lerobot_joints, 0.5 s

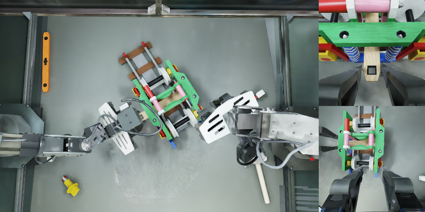R joints -5 -15 24 -13 62 -122, 72 -123 204, 21 30 -93, 55 -82 -14, 33. L joints -5 4 42 -105 -27 77, 55 56 69, 37 -60 -71, -85 -52 -1, 25. Camera -4 0 845, 13 -1 -99, 1 -100 1
{"right_j1.pos": -4.7, "right_j2.pos": -15.4, "right_j3.pos": 24.4, "right_j4.pos": -12.6, "right_j5.pos": 62.0, "right_j6.pos": -122.1, "right_grip.pos": 49, "left_j1.pos": -5.1, "left_j2.pos": 3.7, "left_j3.pos": 42.1, "left_j4.pos": -104.6, "left_j5.pos": -26.6, "left_j6.pos": 77.4, "left_grip.pos": 37}

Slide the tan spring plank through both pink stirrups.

{"right_j1.pos": -4.7, "right_j2.pos": -15.4, "right_j3.pos": 24.4, "right_j4.pos": -12.6, "right_j5.pos": 62.0, "right_j6.pos": -122.1, "right_grip.pos": 51, "left_j1.pos": -3.2, "left_j2.pos": 5.4, "left_j3.pos": 39.3, "left_j4.pos": -105.2, "left_j5.pos": -25.6, "left_j6.pos": 79.2, "left_grip.pos": 0}
